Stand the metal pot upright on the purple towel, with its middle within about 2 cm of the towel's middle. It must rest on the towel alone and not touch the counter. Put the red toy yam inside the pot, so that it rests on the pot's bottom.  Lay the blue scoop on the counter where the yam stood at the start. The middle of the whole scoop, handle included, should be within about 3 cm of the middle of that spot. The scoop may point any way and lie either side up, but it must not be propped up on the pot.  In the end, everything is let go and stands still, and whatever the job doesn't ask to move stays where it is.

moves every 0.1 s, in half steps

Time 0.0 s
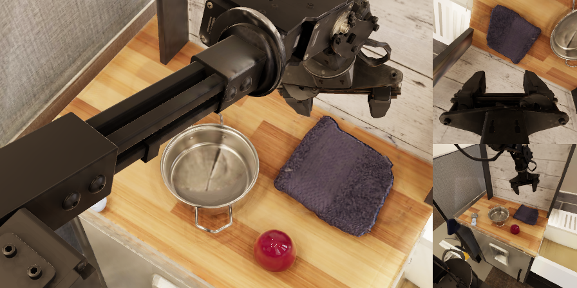C558 R528615334526592528404521520050

R474516500494496503476
R446526501490494505476
R432534502486490505486
R452516506492494503500
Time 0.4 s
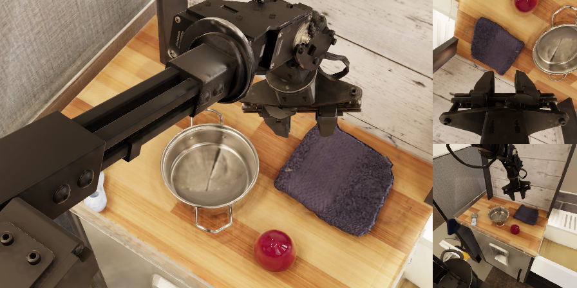C558 R519622333522595521403520513026

R454514506494494503500
R442522503490494505500
R430530502488490505500
R452516504492494503500
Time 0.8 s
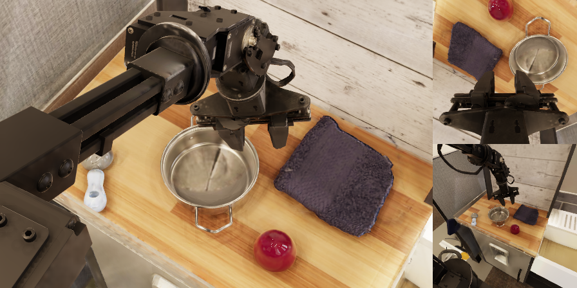C558 R509627333519597515402518506026

R454518504492494503500
R444526503490494505500
R434530502486492505500
R452522502490494505500
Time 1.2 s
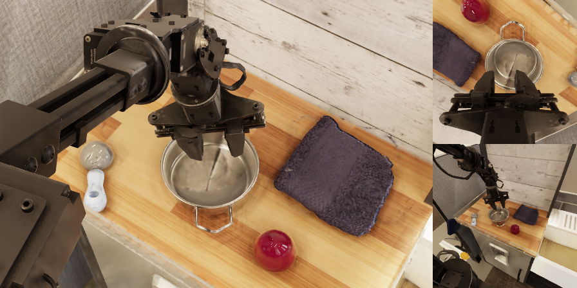C558 R500632334516598510401516500026

R460520502492496505500
R464518501492498503500
R462518501492496503500
R470514503494498503500
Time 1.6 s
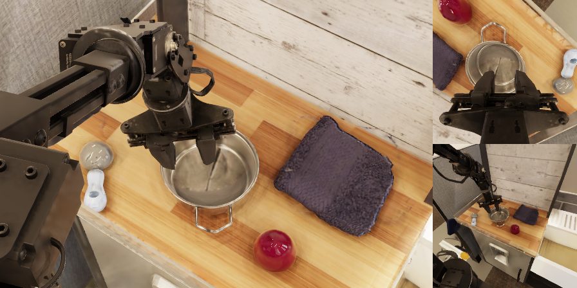C558 R493636334514599505401514495026

R476512500494500503500
R480510500
R482508502496500502500
R482506502
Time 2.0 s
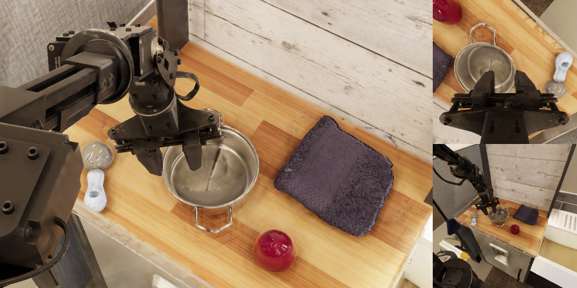C558 R490638333513599503401513493026

R482506504496500502500
R482506502
R486502501
R492498503
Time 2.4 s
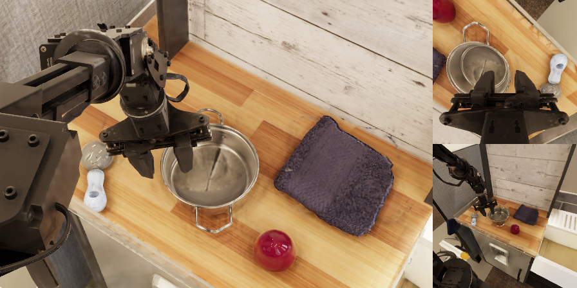C558 R488639333513599501401513491026

R494498503
R496498502
R496498502
R496498502
R496498502
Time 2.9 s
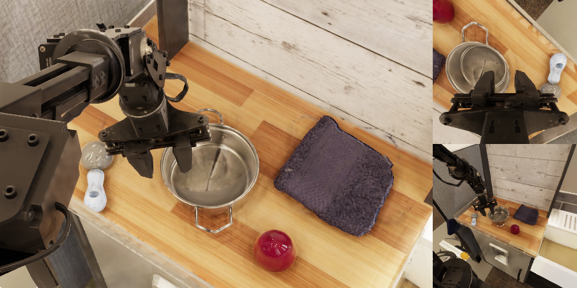C558 R488639333513599501401513492026

R498498502
hold
hold
R500512502
R502520504
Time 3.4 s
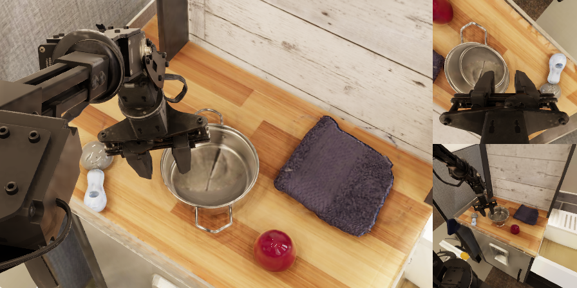C558 R488640334512599501401512493026

R504524502
R504520500
R504518500
R504518500
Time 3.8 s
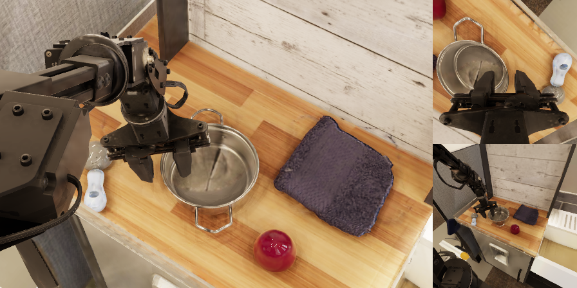C558 R488643335512599501401512492026

R504518498
R504516498
R504512498
R504506498
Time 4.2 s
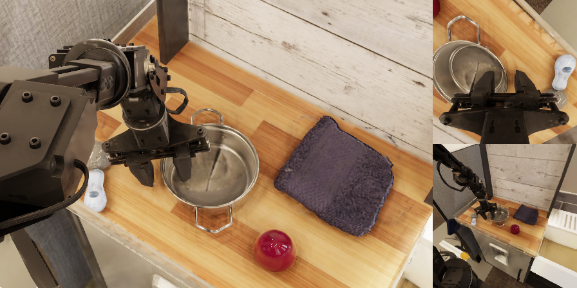C558 R488646335512599501401512492026

R504502498
hold
R504502498
hold
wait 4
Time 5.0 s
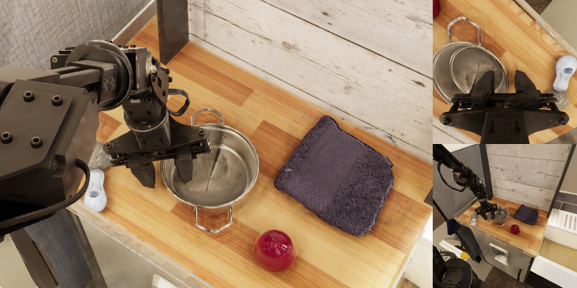C558 R488646335512599501401512492026

R500500500500500500474
R500500500500502500474
R500500500500500500487
R498500500498500500495
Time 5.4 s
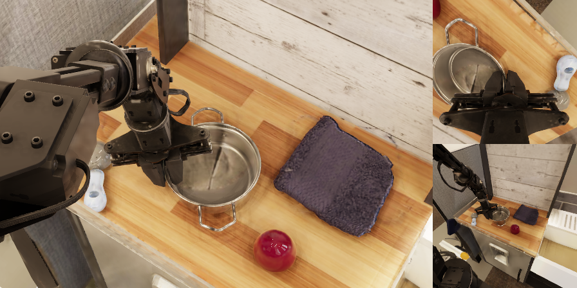C558 R488646335512599501401512493006

R498500500500500500495
R500500500500500500495
R495466507
R489432511500496502495
R491446509
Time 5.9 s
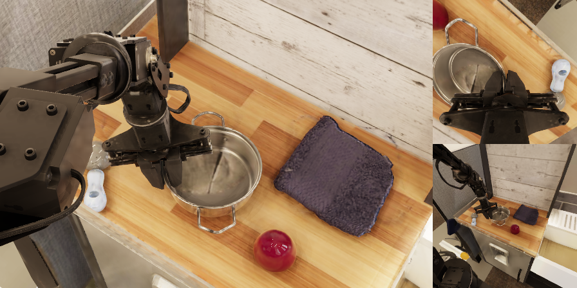C558 R488642333512599496401512494006

R495466516510498499495
R497486508
R497490506
R497490506
R497490506
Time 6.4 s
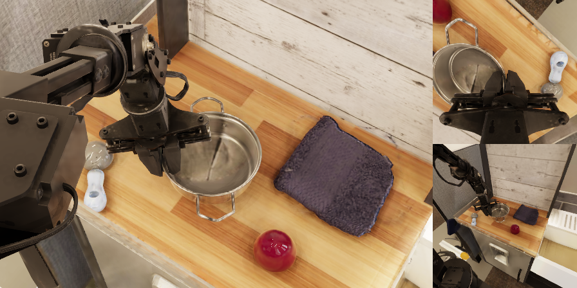C558 R488640334512599498401512494006

R498490504
R498492504
R498496502
hold
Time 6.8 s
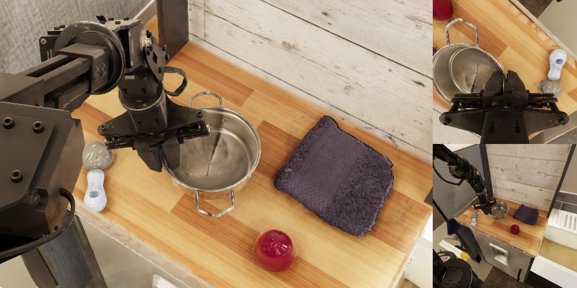C558 R488639335512599500401512493006

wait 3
R530498497
R560494495
R572494492
R575496489500508500495
